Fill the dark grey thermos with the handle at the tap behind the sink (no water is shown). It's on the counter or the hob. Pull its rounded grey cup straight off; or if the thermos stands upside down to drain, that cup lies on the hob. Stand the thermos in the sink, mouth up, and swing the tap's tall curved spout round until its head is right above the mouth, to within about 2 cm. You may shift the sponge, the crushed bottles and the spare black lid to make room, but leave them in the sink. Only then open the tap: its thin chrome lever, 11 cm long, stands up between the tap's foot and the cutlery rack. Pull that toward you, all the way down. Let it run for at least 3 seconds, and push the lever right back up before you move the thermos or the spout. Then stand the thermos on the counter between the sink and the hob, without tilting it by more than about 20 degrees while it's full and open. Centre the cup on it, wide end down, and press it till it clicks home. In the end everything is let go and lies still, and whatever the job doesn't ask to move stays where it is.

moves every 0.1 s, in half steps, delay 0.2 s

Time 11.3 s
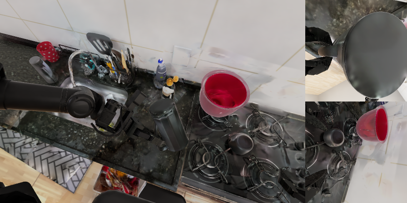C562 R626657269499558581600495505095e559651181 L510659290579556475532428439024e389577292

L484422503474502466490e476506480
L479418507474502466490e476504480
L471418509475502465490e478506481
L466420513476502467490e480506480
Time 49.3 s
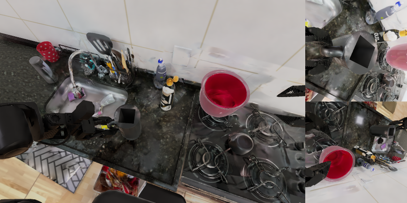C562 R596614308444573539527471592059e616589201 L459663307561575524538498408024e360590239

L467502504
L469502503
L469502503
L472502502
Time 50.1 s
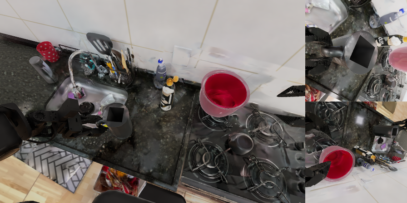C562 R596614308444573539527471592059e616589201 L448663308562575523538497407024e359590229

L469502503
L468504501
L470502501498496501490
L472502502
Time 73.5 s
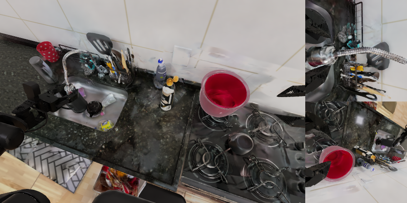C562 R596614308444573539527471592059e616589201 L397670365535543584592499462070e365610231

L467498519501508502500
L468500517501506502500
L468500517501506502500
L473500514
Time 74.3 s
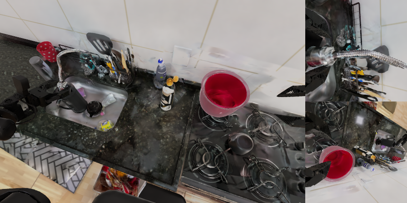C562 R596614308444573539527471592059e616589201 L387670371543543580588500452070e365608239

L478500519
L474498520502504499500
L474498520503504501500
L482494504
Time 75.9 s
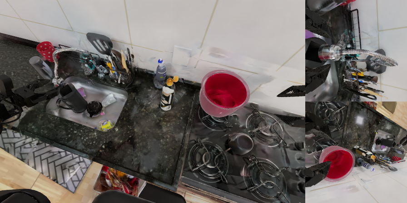C562 R596614308444573539527471592059e616589201 L378665366546542578586500449070e363606237

L493498490
L493498490
L494496492
L493498490
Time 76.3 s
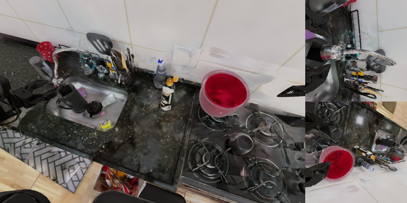C562 R596614308444573539527471592059e616589201 L377664365546542578586500449070e363606235

L493496490
L493498490
L493496490
L493498490
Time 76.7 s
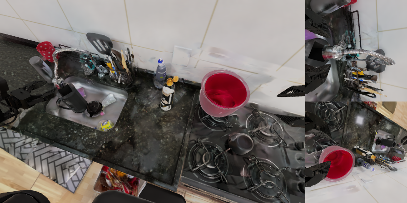C562 R596614308444573539527471592059e616589201 L376664363546542578586500449070e363605233

L493496490
L494498492
L496500495
L498500496
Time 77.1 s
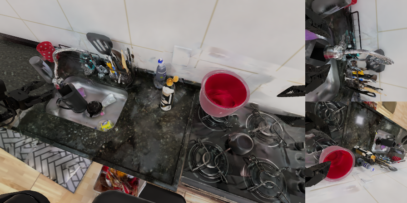C562 R596614308444573539527471592059e616589201 L375663362546542578586500449070e363605232

hold
hold
hold
hold
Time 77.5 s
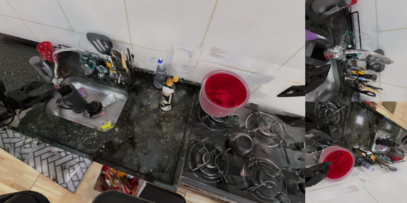C562 R596614308444573539527471592059e616589201 L375663362546542578586500449070e363605231

hold
L507498492498498501460
L517496484498494501460
L521494479498494501460
L522494477498494501460
L517492484500494500467
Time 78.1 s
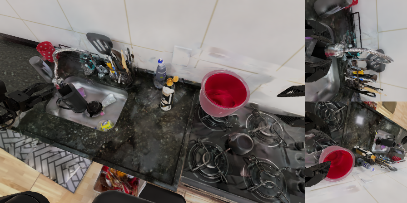C562 R596614308444573539527471592059e616589201 L378662359543543579588500452033e363605228

L522494490499494498479
L526494495497492499495
L531492495498492501500
L532492494498492501500
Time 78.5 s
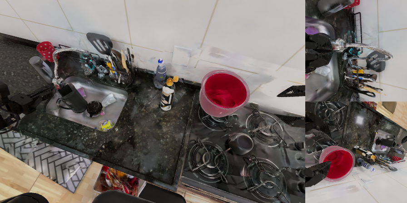C562 R596614308444573539527471592059e616589201 L382661357539544581590499457000e363604223

L532494494498492501500
L533494496500494500500
L532494494499494498500
L522498495
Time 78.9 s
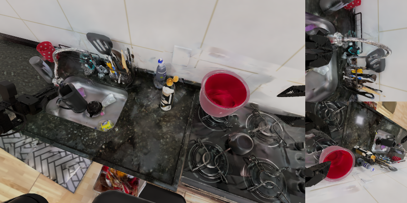C562 R596614308444573539527471592059e616589201 L387660356534545582592500462000e363604220

L522496501498494501500
L523496507498492501500
L536492508500494500500
L534496507500494500500
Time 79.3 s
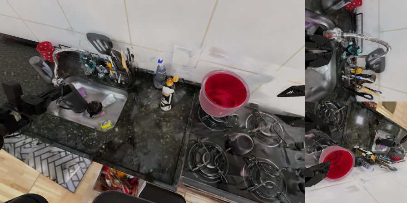C562 R596614308444573539527471592059e616589201 L391660356530546583594500467000e363604220

L536496506497494499500
L535496509497494499500
L537494510500496500500
L528496505500496500500
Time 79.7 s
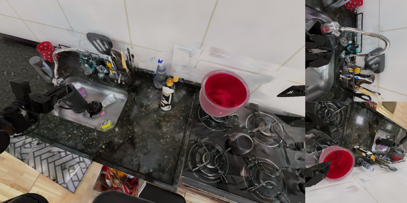C562 R596614308444573539527471592059e616589201 L396659357525547584596500472000e363605221

L527498507497496499500
L528496514497496499500
L531494519498496501500
L530496517498496501500
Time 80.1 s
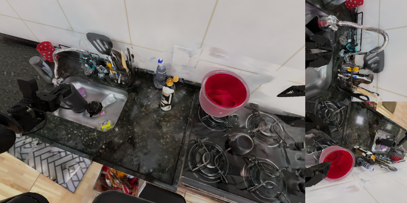C562 R596614308444573539527471592059e616589201 L402658359521548585597500476000e363605225

L532496516498496501500
L532496516497496499500
L532496516499496498500
L524496513
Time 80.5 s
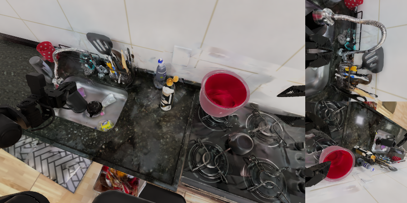C562 R596614308444573539527471592059e616589201 L407658363517550585598500480000e363605231

L521498517498498501500
L519496522
L519496527
L516498526497498499500
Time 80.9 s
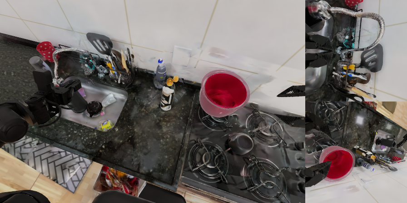C562 R596614308444573539527471592059e616589201 L410658365516551585598500482000e363604236

L516498526
L517496528498498501500
L516498526
L514496520498498501500
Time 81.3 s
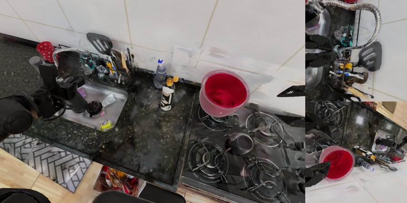C562 R596614308444573539527471592059e616589201 L414657371515552584599499483000e363601244

L510498522
L512498526
L511498528498498501500
L511500528
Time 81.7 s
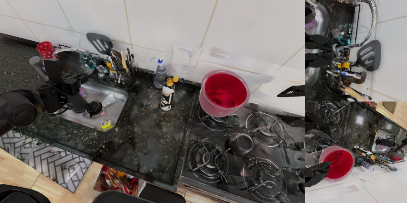C562 R596614308444573539527471592059e616589201 L417657375514553584599499484000e364597252

L511498530497498503500
L511500528
L511498528
L505502520498500501500
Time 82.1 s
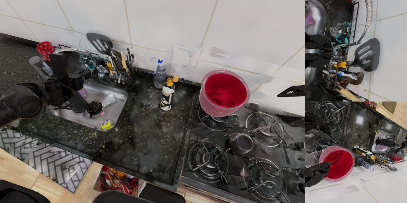C562 R596614308444573539527471592059e616589201 L420656381513554583599499485000e365589261

L505506520
L506506524496498502500
L510506526
L510506526
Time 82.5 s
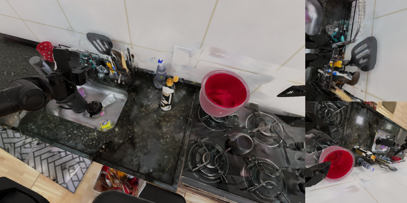C562 R596614308444573539527471592059e616589201 L421656385513555582599499486000e369580269

L510506526498500501500
L510506526
L508502523498500501500
L505508522
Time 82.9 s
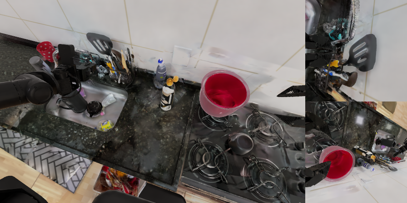C562 R596614308444573539527471592059e616589201 L424657391512557582599499486000e375573278

L506514524
L506518524
L506520524
L503512516
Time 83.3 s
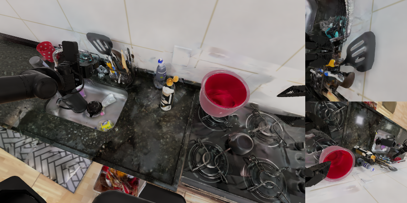C562 R596614308444573539527471592059e616589201 L425658395512557581599499486000e379572282

L503512516
L505514520
L506516524
L504514518
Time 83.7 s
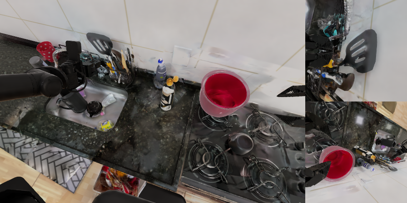C562 R596614308444573539527471592059e616589201 L427662399512557581599499486000e383572286

L498514501
L495516485
L492520477
L492516482
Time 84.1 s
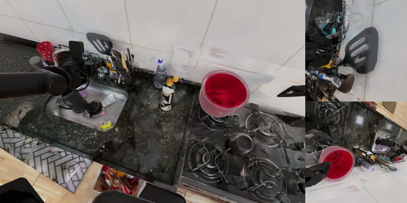C562 R596614308444573539527471592059e616589201 L427664400512557581599499486000e385573288

L493516484
L494516481
L491522475
L490522474
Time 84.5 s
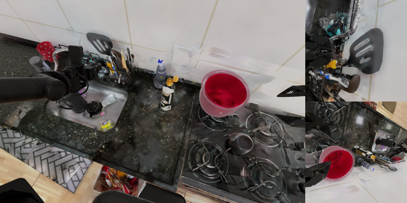C562 R596614308444573539527471592059e616589201 L426667396512557581599499486000e383575287

L489522476
L490522478
L490524478
L492524477
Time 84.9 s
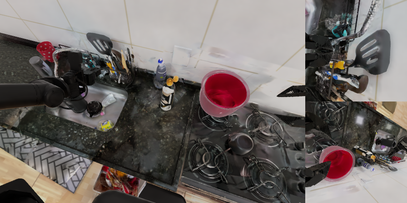C562 R596614308444573539527471592059e616589201 L424671392512557581599499486000e381576285

L491526475
L492524477
L493520484
L493520485
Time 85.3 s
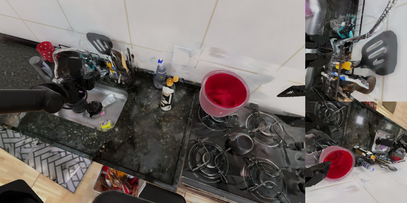C562 R596614308444573539527471592059e616589201 L423674388512557581599499486000e380578284

L493524485
L493530484
L493532484
L495528485
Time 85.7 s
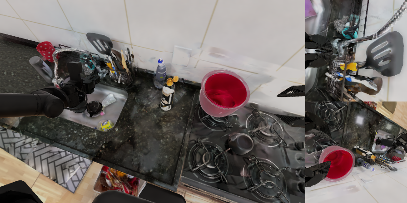C562 R596614308444573539527471592059e616589201 L422679385512557581599499486000e380580284

L497520488
L497518493
L498520496
L498524496
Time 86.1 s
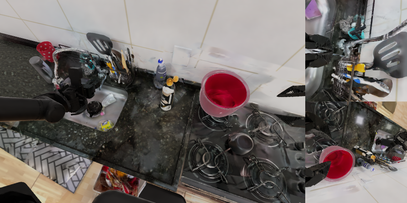C562 R596614308444573539527471592059e616589201 L421684383512557581599499486000e381582285

L498522496
L497520497
L497518497
L497516497
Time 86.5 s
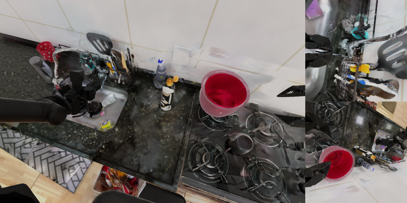C562 R596614308444573539527471592059e616589201 L421688382512557581599499486000e382584286

L499514498
L500510500
L500508500
L498508501
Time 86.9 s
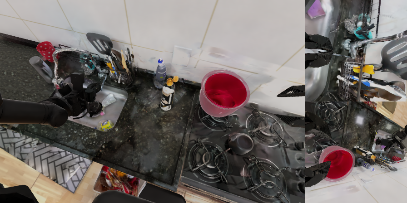C562 R596614308444573539527471592059e616589201 L421691381512557581599499486000e383586287

L499510503
L499510503
L501510502
L500510500
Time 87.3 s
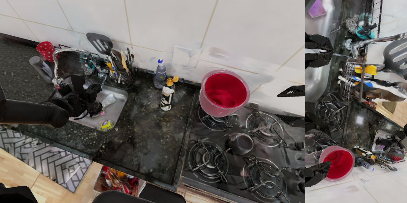C562 R596614308444573539527471592059e616589201 L421693381512557581599499486000e384587288

L500510500
L499508503
L499508503
L499508503
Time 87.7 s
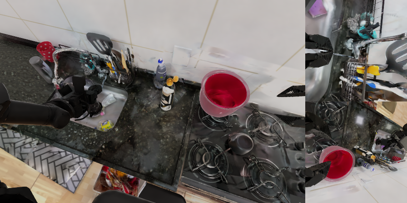C562 R596614308444573539527471592059e616589201 L421695381512557581599499486000e385588289

L500510500
L501506502
hold
hold
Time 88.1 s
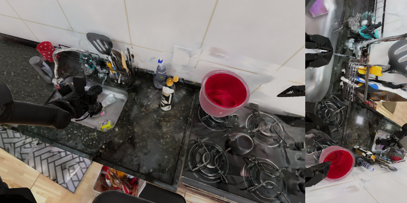C562 R596614308444573539527471592059e616589201 L421696381512557581599499486000e386589289

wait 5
L495502489
L492504477
L488506468
L493504479
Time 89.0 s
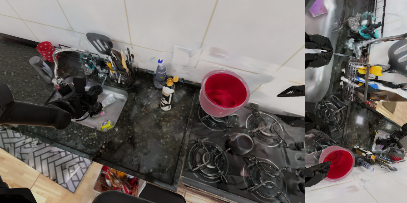C562 R596614308444573539527471592059e616589201 L420697379512557581599499486000e386590289

L494506481
L495508478
L490516469
L492512477
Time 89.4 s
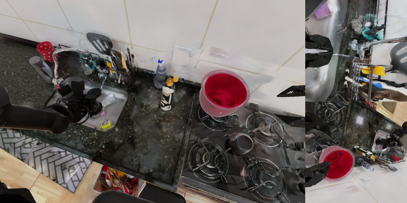C562 R596614308444573539527471592059e616589201 L419698375512557581599499486000e384590287

L496518491
L501524502
L505528506
L504522505
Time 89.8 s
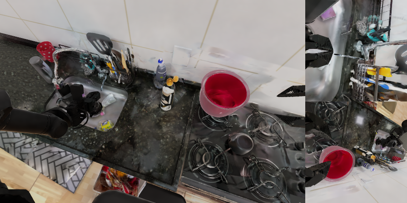C562 R596614308444573539527471592059e616589201 L418701373512557581599499486000e385592287

L502520505
L502522505
L503522507
L502520505
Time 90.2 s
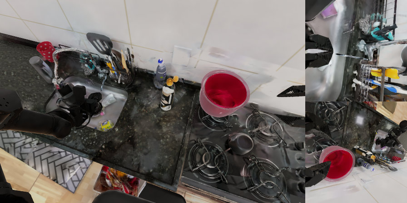C562 R596614308444573539527471592059e616589201 L419706375512557581599499486000e388596289

L502514505
L503512507
L504510509
L504508509
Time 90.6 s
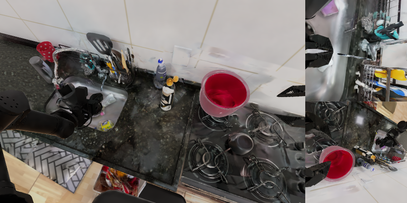C562 R596614308444573539527471592059e616589201 L419710376512557581599499486000e390599290

L503508507
L503508507
L503508507
L503506507
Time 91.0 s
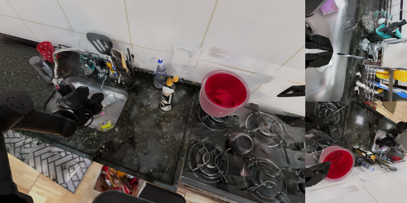C562 R596614308444573539527471592059e616589201 L420712377512557581599499486000e392601291

L502504505
L502500505
L503496507
L504494509
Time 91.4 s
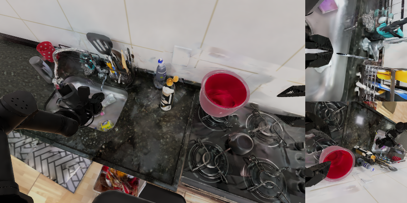C562 R596614308444573539527471592059e616589201 L420713378512557581599499486000e393602291

L505492511
L505492511
L505492511
L506490513
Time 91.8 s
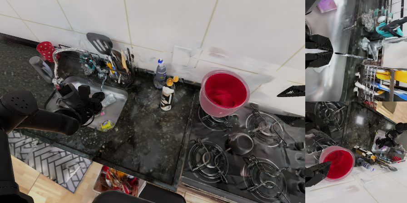C562 R596614308444573539527471592059e616589201 L420712380512557581599499486000e394602292

L505492511
L503494507
L502496504
L501496502
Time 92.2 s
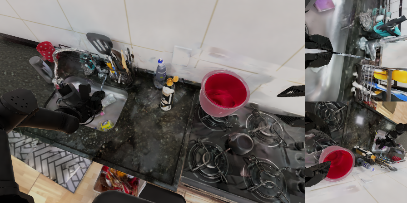C562 R596614308444573539527471592059e616589201 L421711381512557581599499486000e394601292

L501496502
hold
hold
hold
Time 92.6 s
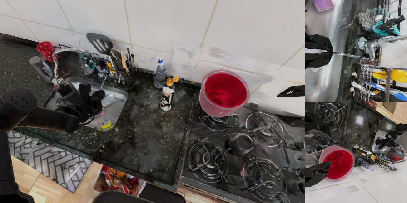C562 R596614308444573539527471592059e616589201 L421711381512557581599499486000e394601292

L499488498
L497478497
L495470498
L494468496
L497478499
L498478501
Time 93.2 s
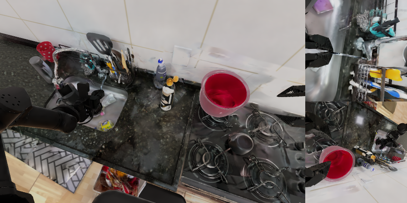C562 R596614308444573539527471592059e616589201 L421706380512557581599499486000e391597291

L500476500
L498468501
L498468501
L498468501
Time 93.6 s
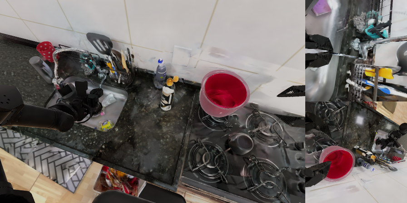C562 R596614308444573539527471592059e616589201 L420701380512557581599499486000e388593290

L498480501
L500480504
L502476504
L501468506
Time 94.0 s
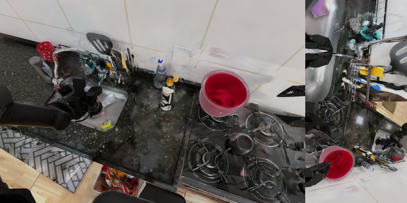C562 R596614308444573539527471592059e616589201 L420697380512557581599499486000e385590288

L501466508
L501468508
L501478506
L501480506
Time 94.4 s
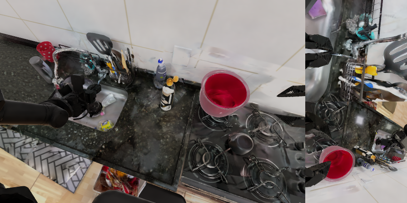C562 R596614308444573539527471592059e616589201 L421691381512557581599499486000e383586287

L501478508
L504472514
L504470514
L503470512
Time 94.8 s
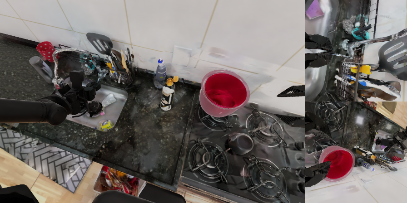C562 R596614308444573539527471592059e616589201 L421687383512557581599499486000e381584285

L501480508
L502482510
L503480512
L504474518
